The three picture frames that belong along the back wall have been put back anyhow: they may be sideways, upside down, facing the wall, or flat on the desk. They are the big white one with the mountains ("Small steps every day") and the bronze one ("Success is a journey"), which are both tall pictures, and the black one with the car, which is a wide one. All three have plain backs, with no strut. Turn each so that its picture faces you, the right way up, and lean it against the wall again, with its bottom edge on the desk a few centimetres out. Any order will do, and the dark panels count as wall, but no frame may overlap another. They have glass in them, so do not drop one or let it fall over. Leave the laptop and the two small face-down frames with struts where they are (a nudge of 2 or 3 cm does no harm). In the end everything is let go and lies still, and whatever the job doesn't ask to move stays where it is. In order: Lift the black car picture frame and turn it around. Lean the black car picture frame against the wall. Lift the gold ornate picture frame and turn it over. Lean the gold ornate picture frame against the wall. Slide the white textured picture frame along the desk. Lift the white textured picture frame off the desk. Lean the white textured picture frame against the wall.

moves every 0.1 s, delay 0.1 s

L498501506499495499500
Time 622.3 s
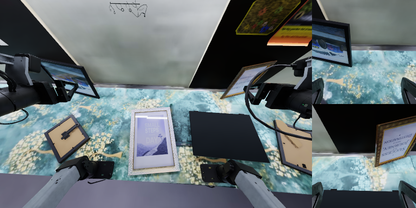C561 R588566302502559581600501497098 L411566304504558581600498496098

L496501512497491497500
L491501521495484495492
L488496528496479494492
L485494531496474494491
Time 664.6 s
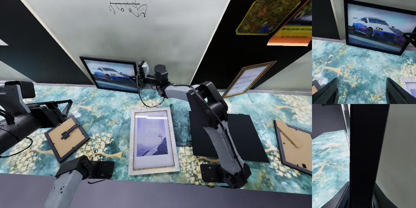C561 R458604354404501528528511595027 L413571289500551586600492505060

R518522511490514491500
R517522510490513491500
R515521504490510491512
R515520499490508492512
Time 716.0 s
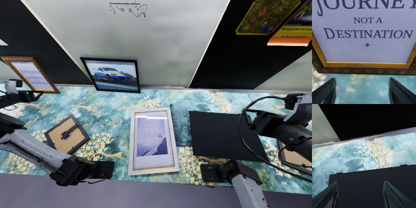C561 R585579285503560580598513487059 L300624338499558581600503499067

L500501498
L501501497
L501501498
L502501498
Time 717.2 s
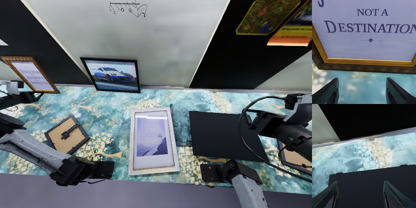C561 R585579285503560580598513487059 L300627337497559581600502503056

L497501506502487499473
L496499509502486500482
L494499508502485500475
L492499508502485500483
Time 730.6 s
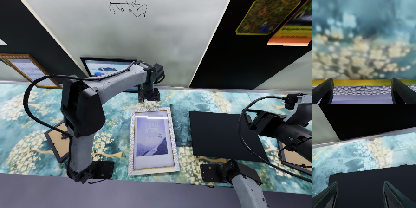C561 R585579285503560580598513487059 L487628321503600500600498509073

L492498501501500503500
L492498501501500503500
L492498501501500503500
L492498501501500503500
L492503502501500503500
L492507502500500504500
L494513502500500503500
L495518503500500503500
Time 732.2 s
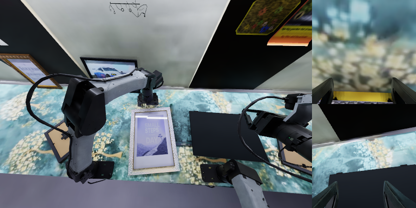C561 R585579285503560580598513487059 L484636318498600498599503510073

L502495472491500500500
L500495465488500500500
L499494456484500500500
L500494447481500500500
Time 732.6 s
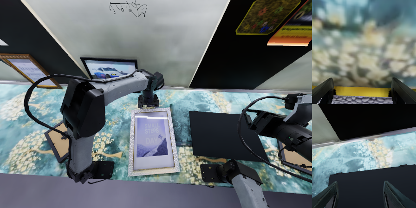C561 R585579285503560580598513487059 L484636315497600495599503510073

L500494443483500500500
L500495446486499500500
L500495453489499500500
L501495462492499500500
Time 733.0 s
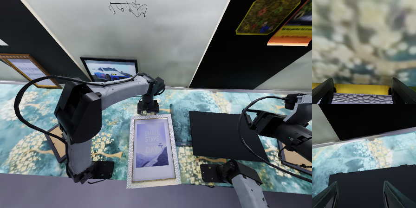C561 R585579285503560580598513487059 L485636303497599484600504509073

L501495469494499500500
L501495474495499500500
L502495477496499499500
L502495479497499499500
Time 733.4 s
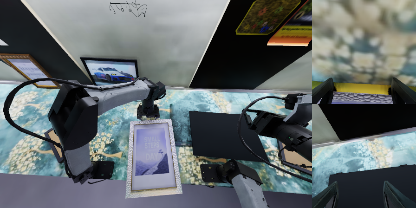C561 R585579285503560580598513487059 L485635296496598481599505509073

L502495480497499499500
L502495483497499499500
L504496486501499498500
L506496488505499497500
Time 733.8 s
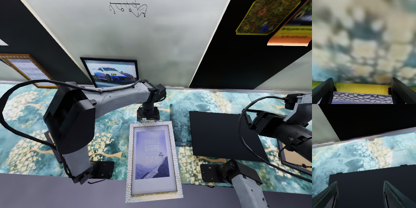C561 R585579285503560580598513487059 L485635293496598481599506509073

L506496489505499497500
L506495492503499497500
L504495496
L503495498
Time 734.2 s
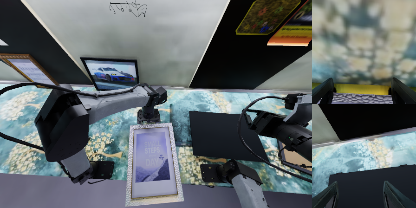C561 R585579285503560580598513487059 L486636290497599485599504509073

L502495497
L502495497
L502495497
L502494497
L502495497
L502495497
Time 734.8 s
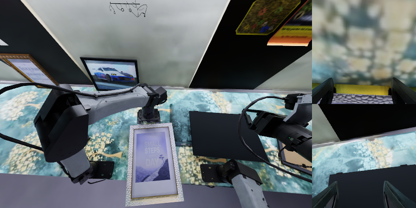C561 R585579285503560580598513487059 L486636290498599486599504510073

L502495497
L502495497
L502495497
R493502499499498496500 L504495503
R486505497498496493500 L505494509499500497500
R478509494498493490500 L507491516499500496500
R478513491497494488500 L509490522499500495500
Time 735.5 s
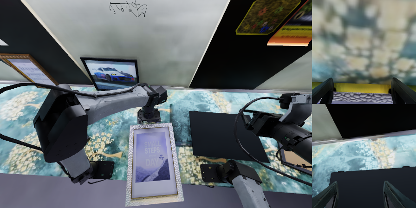C561 R581579285500560580599509493059 L487634291500599486599502510073

R482517489496495487505 L504482520498500498500
R486518489496497486505 L498475513496501500500
R490519489497499486505 L489467506498502502500
R490519489498499486500 L481463501500502503500
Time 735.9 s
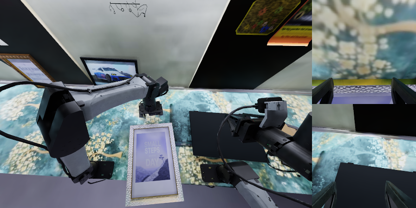C561 R569583282493562578599497511064 L490627298505599488599496511073

R500514493499504490500 L481474498500502503500
R503512495500505491500 L474472499505501502500
R503512496500505491500 L467473502510501501500
R494514495499500490500 L457473503513501502500
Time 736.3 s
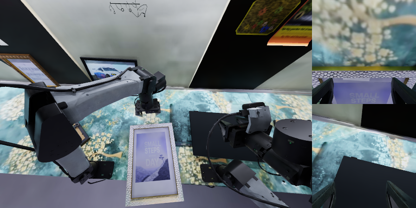C561 R564586280494563577598488517065 L485619296504599488599498511073

R498512496499502492500 L467480506511502501500
R498513496499502491505 L470482510512502501500
R495513495500501490505 L468485510513502501500
R488515493500497488500 L460483509514502501500
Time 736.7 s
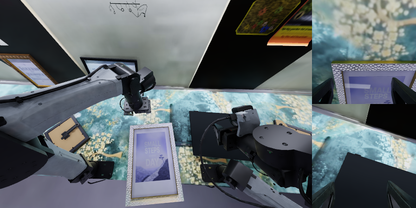C561 R559589278493564576596483523068 L475612295504600498599497511073

R495513495501500490500 L470483510513502501500
R496512494502500490500 L471481512514502500494
R493511492503499489500 L468483511514502501494
R485513489503495487500 L459483509515502502500
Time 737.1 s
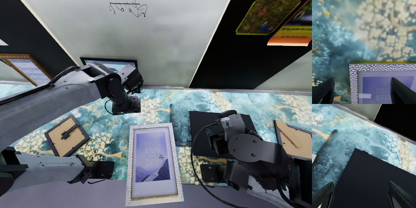C561 R551593274491566574591474533069 L463606295504599510599495510068

R493510494503499489500 L469484510512502502500
R495509493504500490507 L471483510513502502500
R493508490505498489507 L468485510514502502500
R486510485505494487500 L459483508515501502500
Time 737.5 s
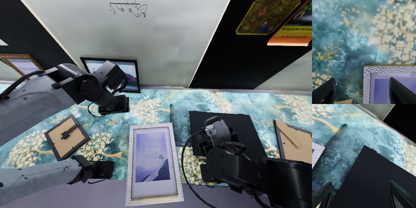C561 R545597270492568573585466541076 L453601295504598520599494510068

R492506490505497489500 L469484508513502502500
R494502490506497491500 L471483509515502502494
R491500487507496491500 L469485507515502503494
R485500482507493489500 L460483506517501503500
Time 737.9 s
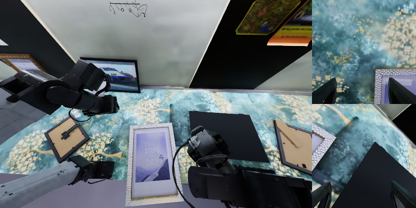C561 R539602265494569572577457547076 L444597294504595530599492511064

R491497489507496492500 L471483508515502503500
R491497486508495492507 L472482507516502503500
R489497480508493491507 L470483506517502504500
R485496476508490490500 L465483504518501504500
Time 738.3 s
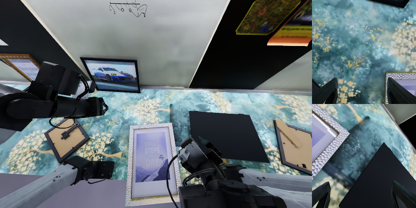C561 R533605258494568573568449553080 L433592293503591542599492511063

R486498474508490489500 L468479502520502503500
R488497472508490490500 L473478503520503503500
R488498469508489489500 L475478503520504503500
R495497481507494491500 L485482506515504503500
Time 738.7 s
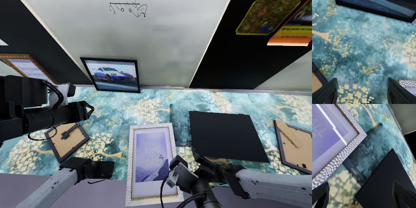C561 R524607245490566575553440560082 L420587289498581559599492515063

R497498480507494491500 L488481506515505504500
R497498476507492490500 L488479505516504504500
R493500467507489488500 L483478502518503504500
R497499476507492490500 L486480504516503504500
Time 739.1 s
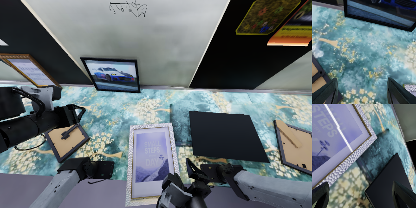C561 R520609237487565575545436563082 L415584286496575567599492515063

R499500478507492489500 L492479505514504504500
R499502476508491488500 L495480507513505504500
R496504469509489487500 L494480505514504504500
R499502478508491489500 L494481506512503504500
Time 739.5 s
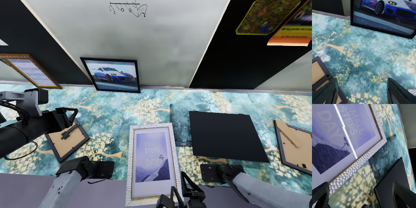C561 R516612226485564575533432565082 L412581284494567574598492516063

R499503479508491489500 L498484509510504503500
R498505478509490488500 L500486511507505503500
R494509471510487486500 L499487511507503503500
R498507480510489487500 L498488510507503503500
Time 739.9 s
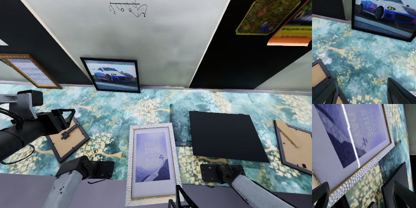C561 R513616216482564575523429567082 L411579283494564576599492514063

R497508483510489487500 L498488510507502503500
R494511481510488487500 L498488510506502503500
R490516475510486486500 L497488510506502503500
R495512483510488488500 L497487510506502503500
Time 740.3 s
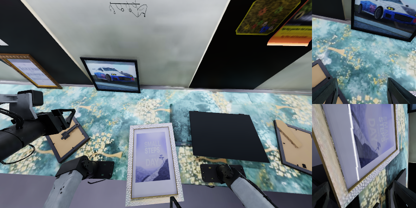C561 R509622207480563575509425565082 L411579283495564576599492514063

R494512488509489489500 L497487510506502503500
R493511491509489490500 L497487510506502503500
R491513490509489490500 L497487510506502503500
R492512491509489491500 L497487510506502503500
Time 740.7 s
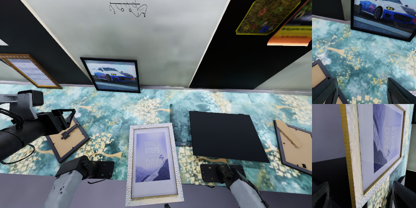C561 R506628201479562575497423563082 L411579283495564577599492514063

R494509493509490492500 L497487510506501503500
R496503496508492494500 L497487510506501503500
R497501499509493495500 L497488509506501503500
R497501500509493496500 L497489508505501503500
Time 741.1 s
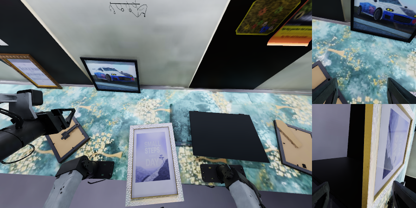C561 R504633197478563575489422562082 L411579284495563577599492513063

R497502501509493496500 L497490508505501503500
R497502501509493496500 L498490507505501502500
R496501501509493496500 L498491507505501502500
R496501501509493496500 L498491507504501502500
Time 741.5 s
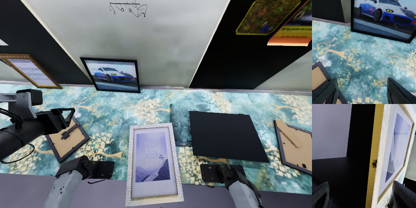C561 R502635196477562575486422561082 L411579284495563578599492513063

R498499502509494497500 L498491507504501502500
R499496504508494497500 L498491507504501502500
R500494504508495498500 L497491507504501502500
R501494504508495498500 L497491507504501502500
